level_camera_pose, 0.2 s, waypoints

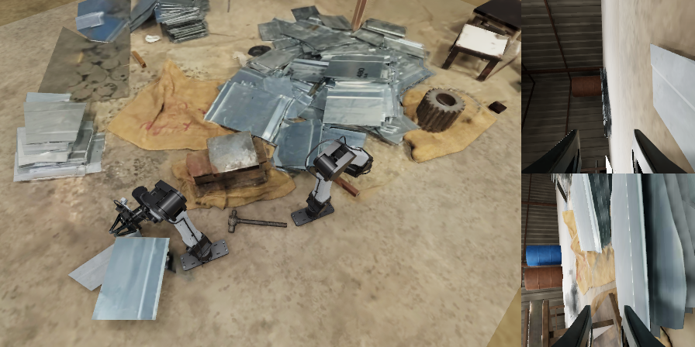R 303 1088 844, -63 31 71, 28 95 -16, 23. L -584 1108 464, -75 8 -66, 7 100 3, 36. Camera 1233, 0 83 56, 100 0 0
R576772461437531571528595484023 L354777366425508434507600503036

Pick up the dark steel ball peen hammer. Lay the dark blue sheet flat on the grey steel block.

R576772461437531571527595483024 L354777366425507434508600502036
